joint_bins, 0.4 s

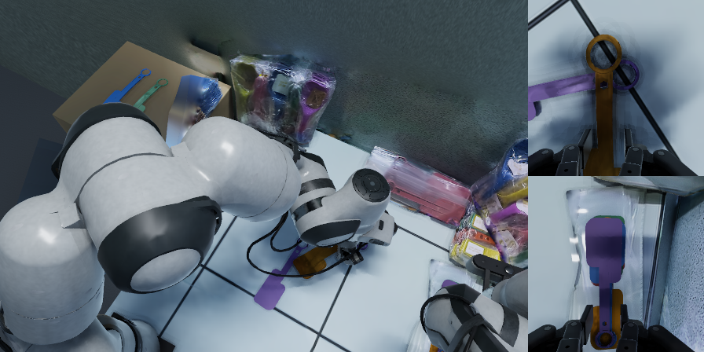R joints -3 -14 -15 -162 -12 149 -10, 357 -371 102, 2 -6 -100, 4 -100 6, 33. L joints -21 25 -16 -127 13 150 -10, 429 -76 13, -1 0 -100, -60 -80 1, 38. Camera 84 -38 954, 43 20 -88, 43 -90 0

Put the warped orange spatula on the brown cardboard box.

128 128 128 128 128 128 128 91 128 131 129 129 129 130 127 108
